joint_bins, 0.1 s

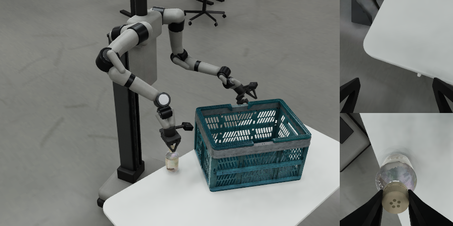R joints -22 85 -42 -114 25 41 -36, 389 -385 129, 8 9 -99, 77 -63 0, 29. L joints 6 14 -1 -97 0 41 0, 589 269 59, 73 11 -67, -3 -98 -19, 89. Torso joints 720. Base. Camera 978 -1603 1250, -36 74 -56, 90 44 0

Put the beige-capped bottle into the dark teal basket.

123 134 128 122 132 130 126 0 128 128 128 128 128 128 128 253 128 128 128 128
